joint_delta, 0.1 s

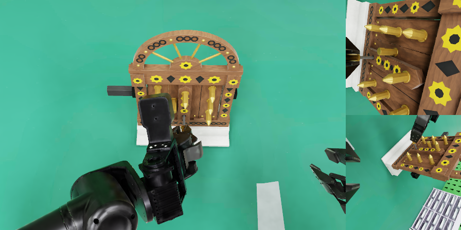R joints -64 -84 95 -133 -63 17 -15, 422 -203 184, 68 45 -57, 65 -73 21, 33. L joints -32 33 -65 -104 84 9 58, 519 39 108, 77 -16 -61, 0 -97 25, 11. Camera 140 55 832, 50 0 -86, 1 -100 0

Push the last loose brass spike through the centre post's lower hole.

R500500500500500500500501 L496497502508504503496489
